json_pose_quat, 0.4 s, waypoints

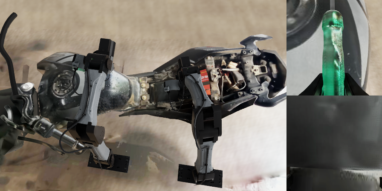R 417 -101 785, 4 7 -100, 98 20 5, 85. L 380 325 1014, 21 63 -75, 98 -11 18, 25. Camera 30 -32 1821, 30 12 -95, 14 -99 -8
{"right": {"position": [0.417, -0.101, 0.785], "rotation": [0.007, -0.629, -0.776, -0.040], "gripper": 0.085}, "left": {"position": [0.380, 0.325, 1.014], "rotation": [0.169, -0.676, -0.645, -0.314], "gripper": 0.025}}

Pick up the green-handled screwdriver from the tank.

{"right": {"position": [0.422, -0.102, 0.783], "rotation": [0.001, -0.633, -0.774, -0.034], "gripper": 0.068}, "left": {"position": [0.379, 0.324, 1.011], "rotation": [0.168, -0.680, -0.645, -0.306], "gripper": 0.000}}
